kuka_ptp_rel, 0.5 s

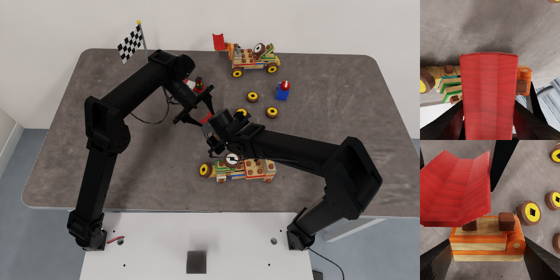R joints 44 88 53 -18 26 -10, 332 -95 117, 68 6 -73, 53 -73 43, 63. L joints -31 134 127 -77 43 -59, 350 -33 149, -30 -63 -71, 54 -73 42, 43. Camera -142 -32 836, 52 -1 -86, 0 -100 1

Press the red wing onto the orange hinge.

R: PTP_REL {A1 0.14, A2 0.25, A3 -0.20, A4 0.57, A5 0.17, A6 -0.19}
R: GRIP(22.1)
L: PTP_REL {A1 -0.02, A2 0.12, A3 0.26, A4 -0.07, A5 -0.02, A6 -0.03}
L: GRIP(0.0)
